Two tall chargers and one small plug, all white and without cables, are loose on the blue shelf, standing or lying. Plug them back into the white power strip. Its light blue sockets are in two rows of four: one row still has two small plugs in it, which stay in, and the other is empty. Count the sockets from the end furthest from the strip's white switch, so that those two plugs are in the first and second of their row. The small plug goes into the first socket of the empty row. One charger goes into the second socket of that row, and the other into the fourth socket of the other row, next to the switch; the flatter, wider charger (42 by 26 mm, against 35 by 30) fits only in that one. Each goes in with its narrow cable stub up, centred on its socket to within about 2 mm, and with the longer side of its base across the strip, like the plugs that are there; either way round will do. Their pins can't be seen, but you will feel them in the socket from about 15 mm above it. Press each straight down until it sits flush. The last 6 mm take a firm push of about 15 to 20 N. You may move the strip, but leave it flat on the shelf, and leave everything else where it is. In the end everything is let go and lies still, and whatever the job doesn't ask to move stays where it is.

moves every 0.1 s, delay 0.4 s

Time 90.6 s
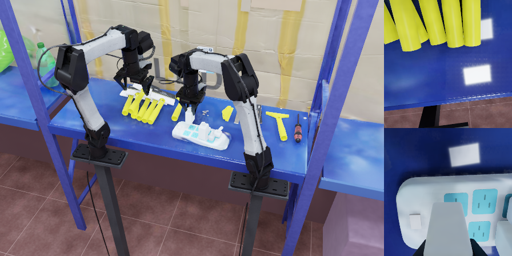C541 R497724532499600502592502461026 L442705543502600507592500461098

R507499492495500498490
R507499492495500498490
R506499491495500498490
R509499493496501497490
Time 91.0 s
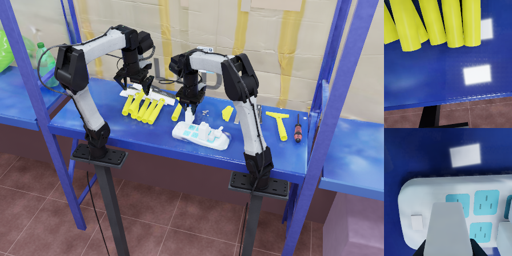C541 R497725532498600503592502461026 L442705543502600507592500461098

R513500495496501497490
R514502495496502497490
R514503495496501497490
R513503494496501497490
R510501495497500497490
R507499493497499498490
R505498491497499498490
R506498491497499497490
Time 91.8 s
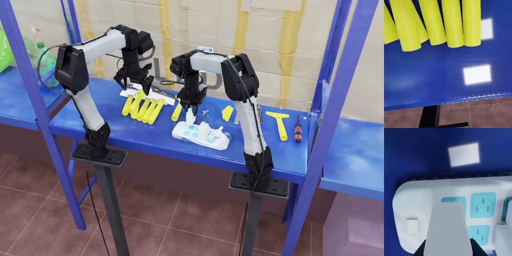C541 R498726532499600502592501460026 L442705543502600507592500461098

R507498491497499497490
R508497493497499497490
R508497493497499497490
R508497493497499497490
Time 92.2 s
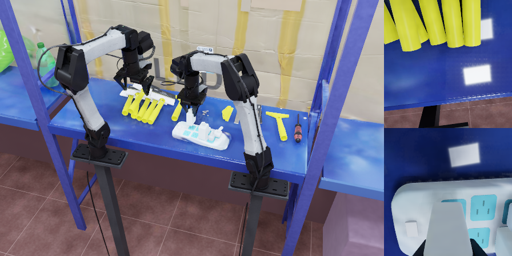C541 R498727532499600502592502460026 L442705543502600507592500461098

R508497493497499497490
R508497493497499497490
R508497493497499497490
R508497493497499497490
R507497493497500498490
R506497494497500498490
R504497496
R503497497
R501497498
R501497499
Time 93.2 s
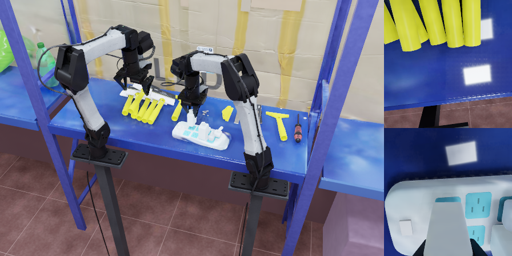C541 R499727531501600500592499460026 L442705543502600507592500461098

R501497499
R501497500
R501497499
R501497499
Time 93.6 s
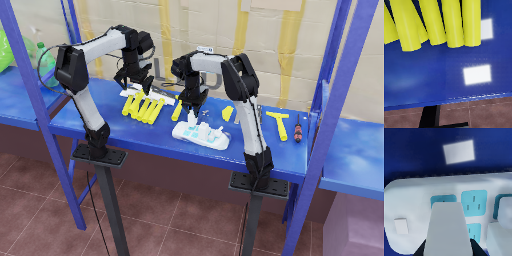C541 R500727530501600499592498460026 L442705543502600507592500461098

R501497499
R501497499
R500497499
R500497499
R500497500
R500497501
R499497501
R498497502
R496498503
R496498503
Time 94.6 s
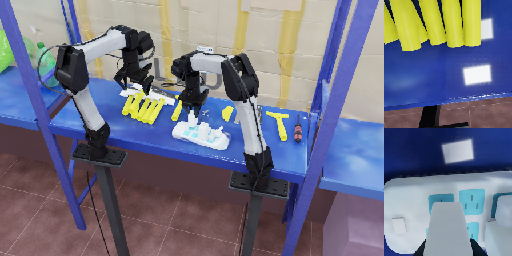C541 R500726530502600498592497460026 L442705543502600507592500461098

R495499504
R497501503
R497502503
R497502502
R497502502
R498502502
R498502503
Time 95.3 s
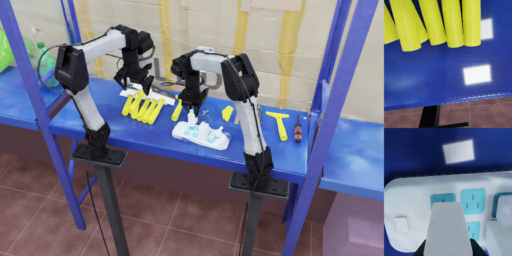C541 R500726530501600499592499460026 L442705543502600507592500461098

R498502503
R498502502
R497502502
R497502502
R497502502
R498502502
R498502503
R498502502
R498502502
R498503502
R498503502
R497503502
R497502502
R497502502
R498503502
R498503501
R498504501
R498504501
R499504501
R499504501
R499504501
R498503501
R499503501
R499503501
R499502501
R498502501
R498502501
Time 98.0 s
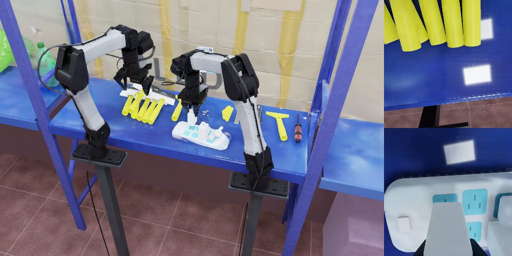C541 R499726531501600499592499460026 L442705543502600507592500461098

R499502501
R499502501
R499502501
R499502501
R499502501
R498502500
R498502500
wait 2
R498503501
R497505501
R498507501
R498509501
R499513500503499502490
R501518497504498504490
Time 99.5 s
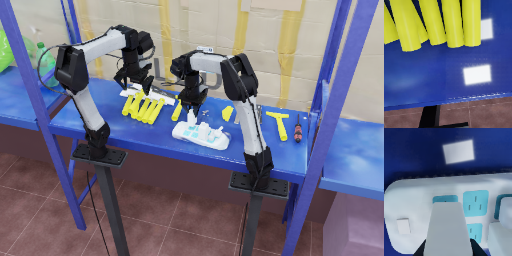C541 R499727531502600498592498460026 L442705543502600507592500461098

R506524492501498501490
R508527489497499497490
R512534485492499493490
R516541481489499490490
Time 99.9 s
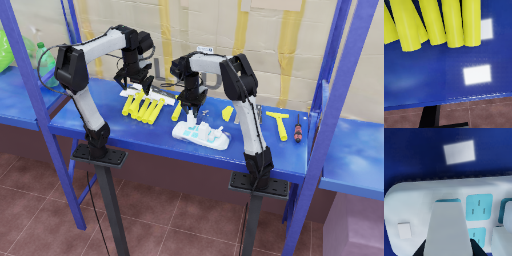C541 R499729531501600500592499461026 L442705543502600507592500461098

R521549475486499487490
R526556470483499485490
R530563465480499482490
R534566461477499480490
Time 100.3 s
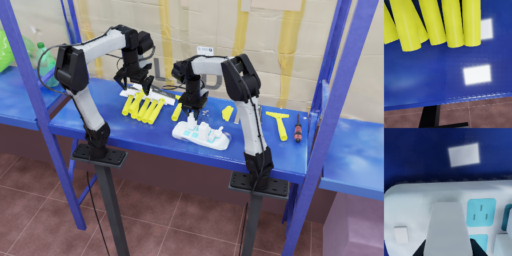C541 R499730531499600502592502461026 L442705543502600507592500461098

R533563462478499481490
R533560462479499481490
R520538476487499488490
R508517490495499495490
